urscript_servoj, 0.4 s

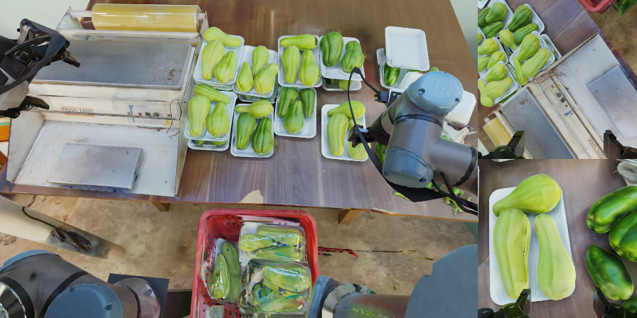R joints 73 -90 132 -144 -89 -187, 464 -302 86, 20 -4 -98, -17 -99 0, 73. L joints 72 -127 113 -103 -82 -69, 370 360 409, 48 -2 -88, -70 60 -39, 87. Camera 74 2 752, 44 8 -89, 9 -100 -5
servoj([1.2676, -1.5759, 2.3071, -2.5170, -1.5450, -3.2575]) # right
rq_move(43) # right
servoj([1.2507, -2.2184, 1.9744, -1.8042, -1.4399, -1.2020]) # left
rq_move(1) # left

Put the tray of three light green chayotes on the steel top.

servoj([1.2676, -1.5759, 2.3071, -2.5170, -1.5451, -3.2559]) # right
rq_move(44) # right
servoj([0.9874, -2.1378, 2.1452, -2.1099, -1.3493, -1.4808]) # left
